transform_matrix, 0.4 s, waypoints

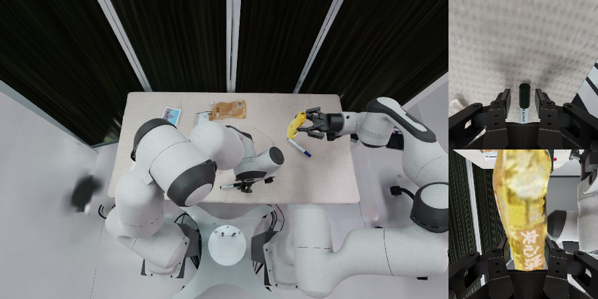R 468 -256 267, -6 100 -2, -100 -6 -1, 43. L 266 -40 27, -8 33 -94, -97 -24 0, 32. Camera -26 21 1139, 38 2 -93, 8 -100 1
right matrix: 0.007 -0.998 -0.061 0.468 -0.023 -0.061 0.998 -0.256 -1.000 -0.006 -0.023 0.267; gripper: 0.043
left matrix: 0.221 -0.972 -0.083 0.266 -0.912 -0.236 0.334 -0.040 -0.344 0.002 -0.939 0.027; gripper: 0.032

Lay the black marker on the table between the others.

right matrix: 0.004 -0.998 -0.063 0.447 -0.027 -0.063 0.998 -0.185 -1.000 -0.003 -0.027 0.266; gripper: 0.003
left matrix: 0.230 -0.971 -0.062 0.266 -0.938 -0.239 0.252 -0.038 -0.259 0.000 -0.966 0.073
